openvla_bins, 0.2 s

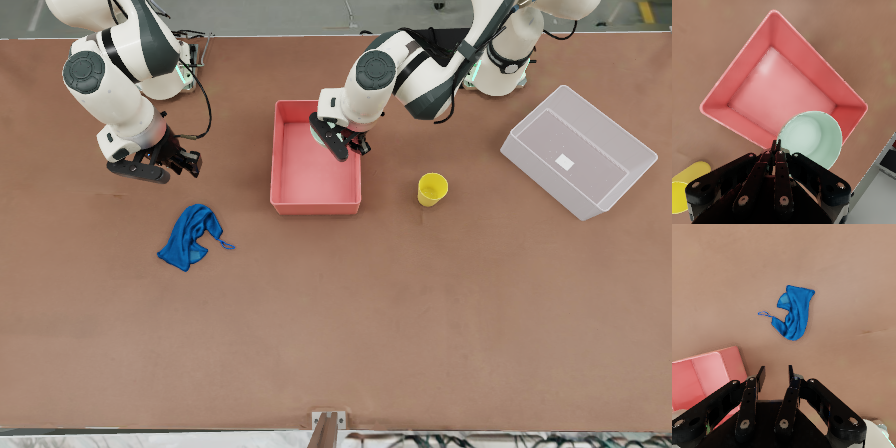R -357 -128 964, 10 33 94, -97 -19 17, 42. L 27 -209 1034, -12 16 98, -59 -80 5, 3. Camera 1081, -2 -32 -95

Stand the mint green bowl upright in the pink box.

128 126 128 129 128 128 121 117 121 131 128 129 132 0
